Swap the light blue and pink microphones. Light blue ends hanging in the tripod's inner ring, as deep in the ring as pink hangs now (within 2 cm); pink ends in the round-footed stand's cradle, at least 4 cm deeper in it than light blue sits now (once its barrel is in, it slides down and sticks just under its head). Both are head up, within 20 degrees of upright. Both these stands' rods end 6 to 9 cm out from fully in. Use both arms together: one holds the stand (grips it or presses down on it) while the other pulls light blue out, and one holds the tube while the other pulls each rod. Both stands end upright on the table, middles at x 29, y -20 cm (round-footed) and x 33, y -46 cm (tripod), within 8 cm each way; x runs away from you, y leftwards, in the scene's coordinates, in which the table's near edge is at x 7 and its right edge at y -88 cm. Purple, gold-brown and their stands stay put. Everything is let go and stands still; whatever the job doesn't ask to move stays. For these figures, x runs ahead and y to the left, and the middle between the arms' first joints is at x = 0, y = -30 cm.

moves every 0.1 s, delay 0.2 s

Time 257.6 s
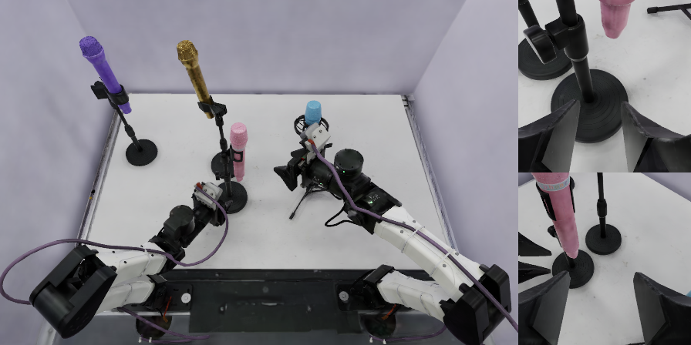C559 R513674363425518564565503576064 L471715359552521583585498447043

R475482501507484504500 L493517494495498503500
R478477501508486505500 L494513495497498502500
R481478501508487505500 L494511496498498502500
R482480502507488504500 L495508496
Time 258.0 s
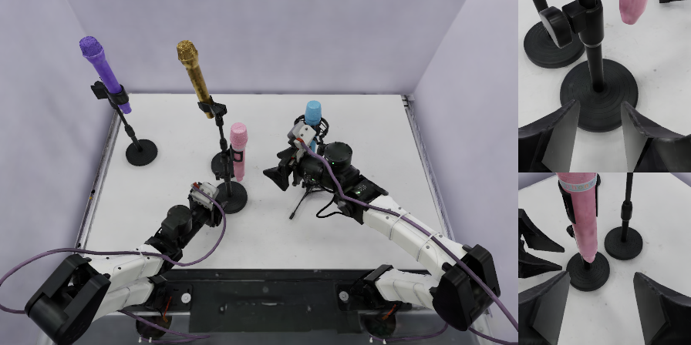C559 R506676364416518551553505585064 L469718358550525583586498449043

R483483503506489503500 L498502498
R484484502506490503500
R485484503506490503500 L501497500
R485485503506490503500 L501498500
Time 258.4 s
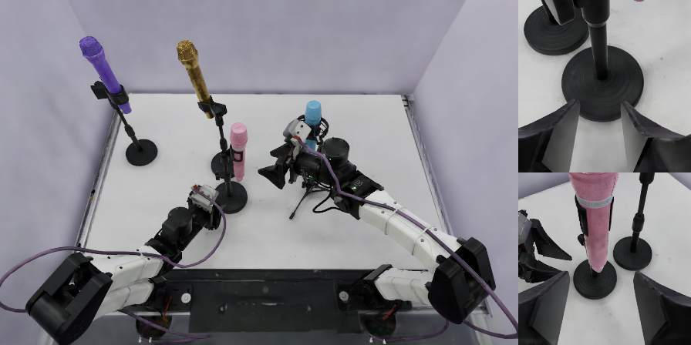C559 R502675364412515544545504589064 L467721357547528583587499451043

R487486503505491502500
R491486503505493502500
R494487502505495502500
R495488502505496502500
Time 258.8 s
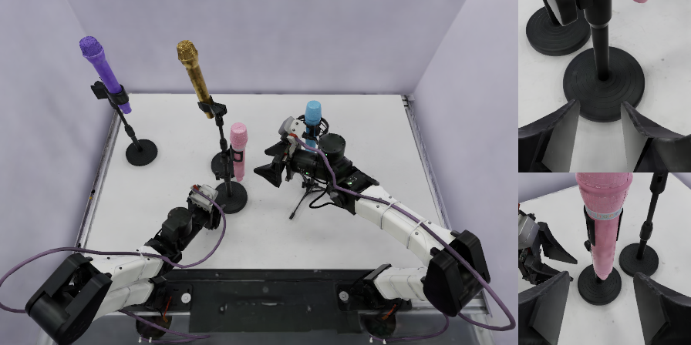C559 R499674364409514539540505592064 L467721358547528584587499451043

R496490502505497502500
R496489503505497502500
R496491503504498501500
R497493503503498501500
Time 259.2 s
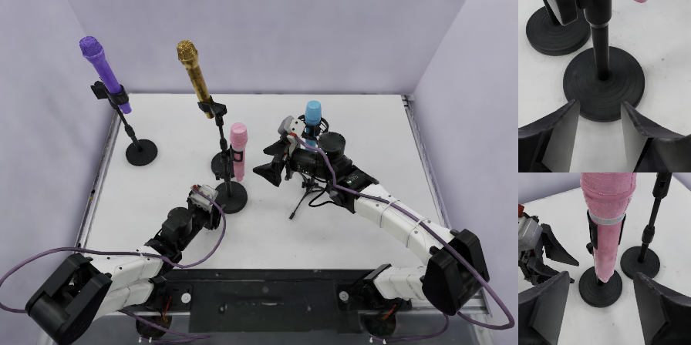C559 R498672364408512537538503593064 L467721358547528584587499451043

R499497501
hold
hold
R500502500
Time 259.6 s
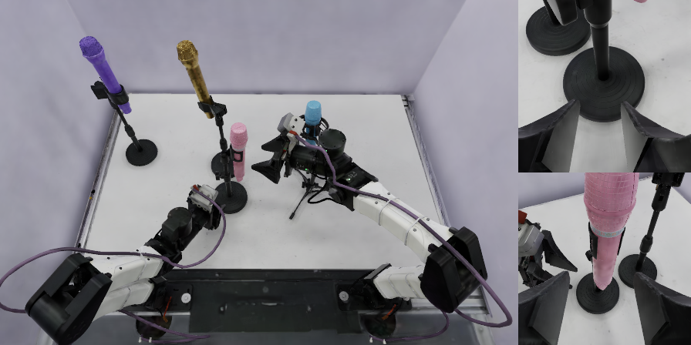C559 R497670365407510536536501593064 L467721358547528584587499451043

R500502500
R500502500
R500502500
R500502500
R500502500
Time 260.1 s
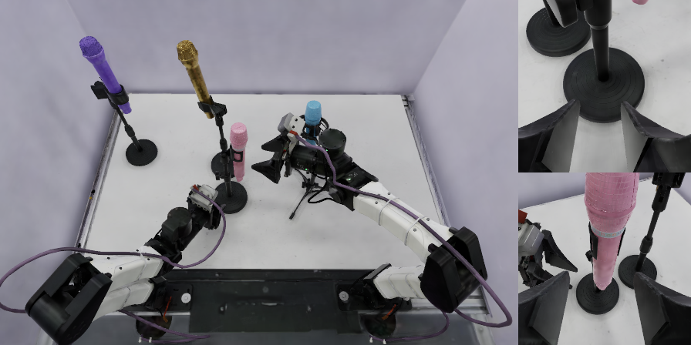C559 R497670364407510535536501593064 L467720358547527584587499451043

hold
R501502500
R488505507 L503500506501500499500
R475509514 L507500512503500497500
R474508515 L508500512504501497500
R470504513 L511500516505501497500
R472496511503501502500 L512492520509501495500
R477488509504501503500 L512483520510500493500
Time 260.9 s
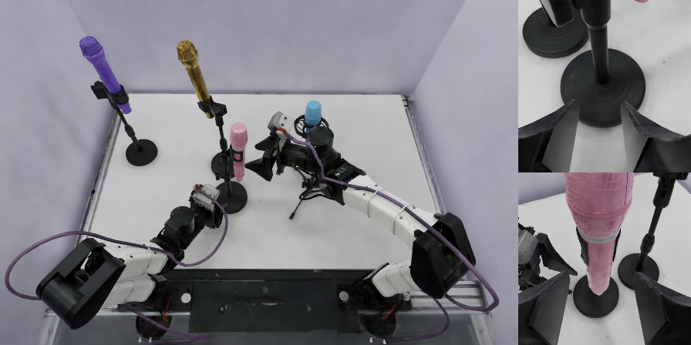C559 R492676368407514535536503593064 L468724359547528583587499451043

R477490509503501503500 L513482523511501493500
R480493507502501502500 L514477525511500493500
R480493507502501502500 L515478527511500493500
R484494504502501502500 L512481522509501495500
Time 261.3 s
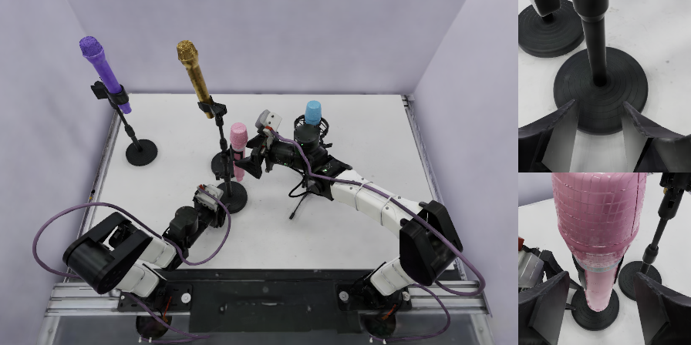C559 R486676371407513535535502594064 L470726362548526584587498451043

R490494502502501502500 L510483519508501496500
R494492500502501503500 L508485517507500496500
R496491500502501503500 L509488518507500497500
R496491499 L509491517506500498500
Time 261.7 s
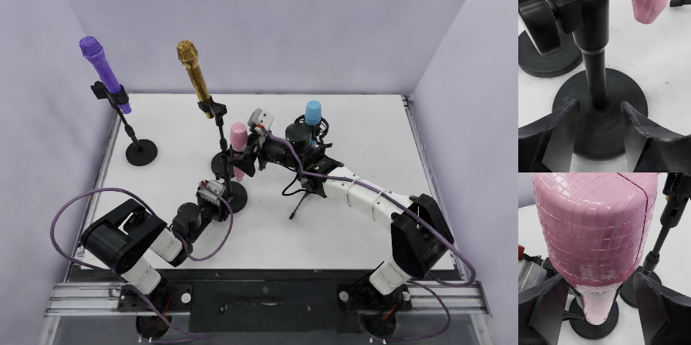C559 R482677373407513535536501593064 L473724366549520585587497451043

R496493498 L508491517506500498500
R496494498 L508489517506500498500
R496494498 L506489515505500498500
R498495499 L505490512504500499500
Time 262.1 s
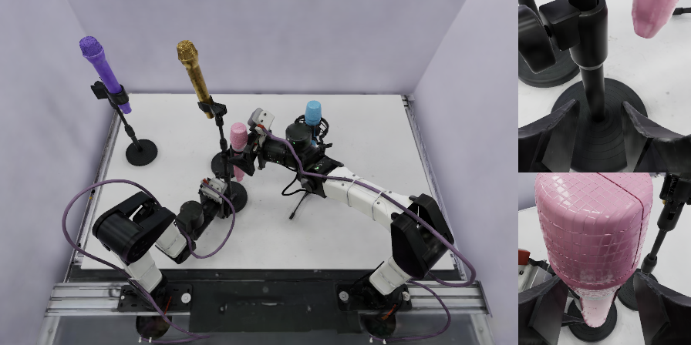C559 R481676373407512536536500593064 L475724370549516586587497451043

R499497500 L503492510504500499500
R500497500 L502493509503500500500
R500498500 L502493509503500500500
L502494508
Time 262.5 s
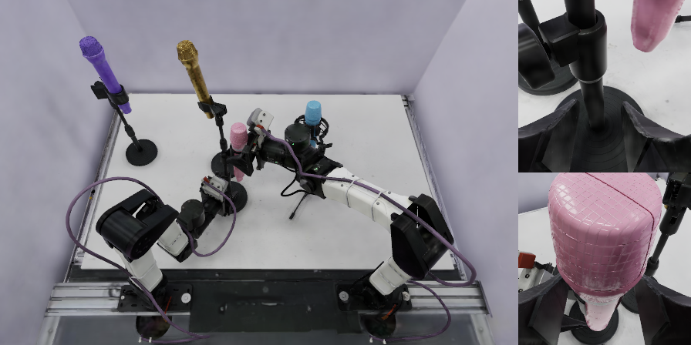C559 R481675373407511536537501593064 L476723371549515586587497451043

L502495507
L501499503
hold
L500502500
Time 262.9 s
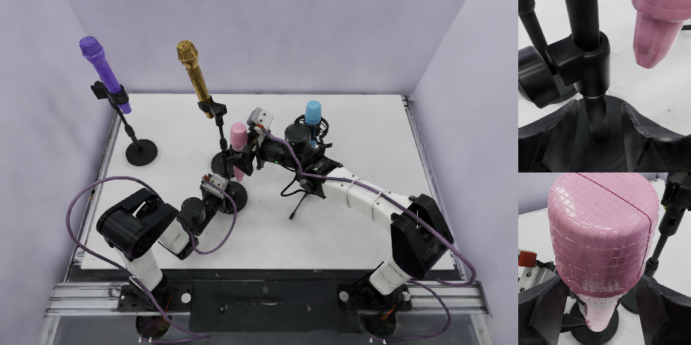C559 R481675373407510536537501593064 L476721373549512586587498451043

hold
R500499500500499500460 L500501500500501500460
R500499500500499500460 L500501500500500500460
R500500500500500500460 L500501500500500500471
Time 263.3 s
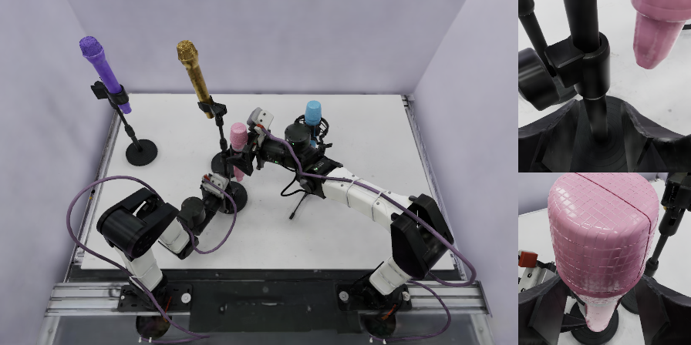C559 R481675373407510536537501593053 L476722373549512586587498451030

R501500501501500499462 L500500499500500500486
R501500501501500499462 L500500500500500500486
R501500501501500499462 L500501499500500500486
hold
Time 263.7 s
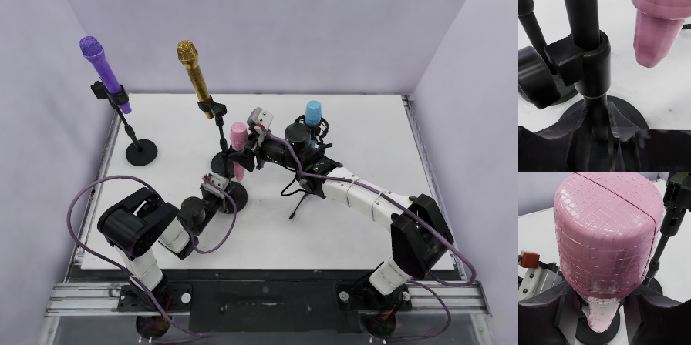C559 R481675373407510536536502593039 L476722373549512586587498450015

hold
hold
hold
R500493501503500501490 L498514496495500503490
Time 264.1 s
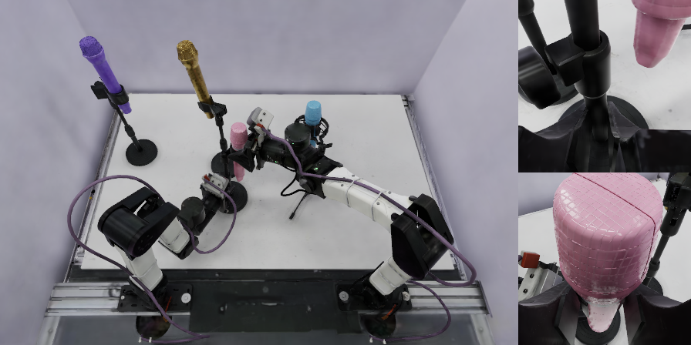C559 R481675373407510536536502593039 L476722373549512586587498450015

R500485501505500503490 L495527492490500506490
R499478502507500505490 L492537488486500508490
R499470502509500507490 L490547484483500511490
R499464502510500508490 L490546484483500511490
R499458502511500508490 L490546484483500511490
R500455502511500508490 L490546484483500511490
R500452502511500509490 L490546484483500511490
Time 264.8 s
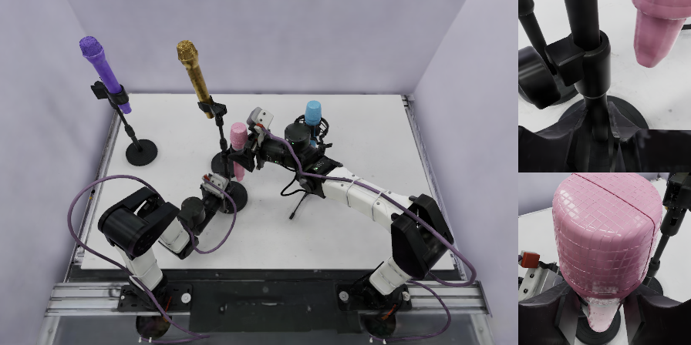C559 R481675373407511536536502593039 L476722373549512586587498450015

R500453502512500509490 L490546484483500510490
R500453502512500510490 L490544485484500510490
R500453503513500510490 L490544485484500510490
R500453503513500510490 L490543485484500510490
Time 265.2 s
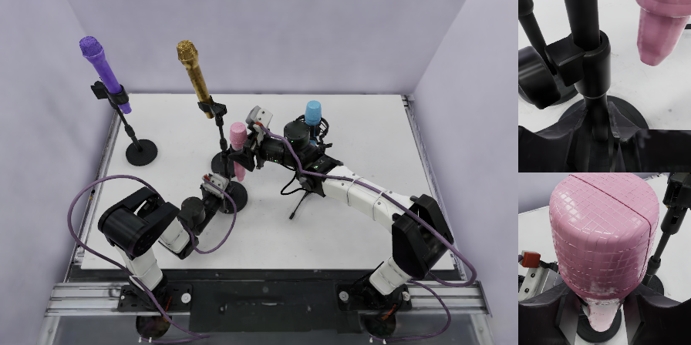C559 R481675372408513536536503593038 L476722373550512586587499450015

R500453503513500510490 L490543485484500510490
R500453503513500511490 L490543485484500510490
R499462502511500509490 L492534488487500508490
R499469502509500507490 L494527491490500506490
